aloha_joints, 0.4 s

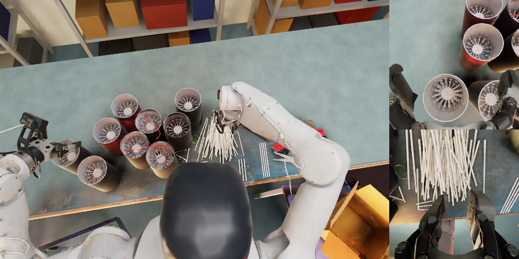R joints -135 75 136 -80 59 41 64, 459 -116 108, 0 0 -100, 0 -100 0, 33. L joints 113 -30 -161 -116 -7 -18 -79, 358 454 267, 75 -30 -59, -36 -93 2, 120. Camera 71 0 1077, 36 2 -93, 2 -100 -1
[1.975, -0.532, -2.803, -2.033, -0.123, -0.307, -1.384, 1.00, -2.362, 1.305, 2.370, -1.398, 1.035, 0.719, 1.124, 0.28]

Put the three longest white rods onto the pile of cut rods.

[1.975, -0.532, -2.803, -2.033, -0.123, -0.307, -1.384, 1.00, -2.323, 1.301, 2.333, -1.422, 1.063, 0.697, 1.117, 0.29]
